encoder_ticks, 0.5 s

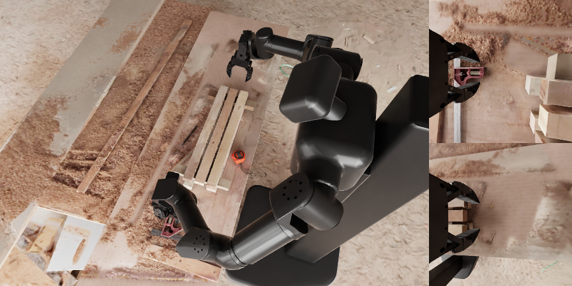R joints -3 -50 -3 -70 -138 17 -73, 356 -567 107, 6 0 -100, -100 1 -6, 76. L joints -45 30 -76 -75 -14 47 -57, 441 202 24, 1 0 -100, -100 -8 -1, 59. Camera 145 522 1329, 15 -48 -86, -95 -30 0
2016,1478,2010,1254,477,2240,1212,76,1530,2393,1184,1194,1890,2581,1405,59

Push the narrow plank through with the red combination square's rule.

2016,1478,2010,1254,477,2240,1212,75,1536,2380,1185,1224,1892,2565,1415,58
